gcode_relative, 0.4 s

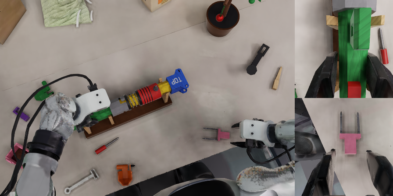R 147 -222 34, 33 59 -74, 91 -41 7, 39. L 314 130 85, 2 -33 -95, -100 -7 0, 30. Camera 66 65 940, 28 -10 -96, -33 -94 0

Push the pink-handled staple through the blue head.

T1 G91 G1 X4.3 Y6.1 Z-8.0 A0.0 B0.0 C0.0 S37.6
T2 G91 G1 X0.0 Y0.0 Z0.0 A0.0 B0.0 C0.0 S0.0
